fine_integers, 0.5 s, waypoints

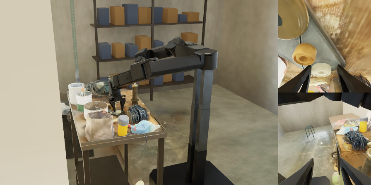R 278 -67 190, -1 98 -20, 99 -2 -16, 49. L 532 46 26, -4 27 -96, -100 -9 1, 48. Camera 975 1695 767, -31 -89 -34, -94 33 0
27787,-6744,18968,-14305,-12261,-9911,4879,53249,4631,2636,-21709,19937,3143,4771

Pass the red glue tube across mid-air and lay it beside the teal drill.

27789,-6742,18969,-14292,-12264,-9910,4961,54843,10306,8253,-22505,19626,2311,4015
